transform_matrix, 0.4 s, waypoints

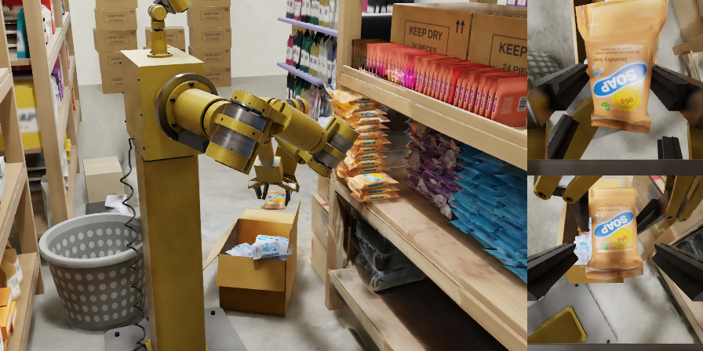R 345 106 -74, 33 48 -81, 84 -55 1, 91. L 366 153 -103, -13 24 -96, 83 -50 -24, 70. Camera -385 -1592 687, 35 87 -34, 93 -38 0
right matrix: 0.440 0.837 0.326 0.345 0.685 -0.547 0.481 0.106 0.581 0.012 -0.814 -0.074; gripper: 0.091
left matrix: 0.537 0.833 -0.132 0.366 0.832 -0.498 0.245 0.153 0.138 -0.241 -0.961 -0.103; gripper: 0.070

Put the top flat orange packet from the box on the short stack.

right matrix: 0.449 0.837 0.314 0.347 0.686 -0.548 0.479 0.115 0.573 0.000 -0.820 -0.093
left matrix: 0.536 0.834 -0.129 0.368 0.831 -0.495 0.253 0.151 0.147 -0.243 -0.959 -0.102; gripper: 0.030
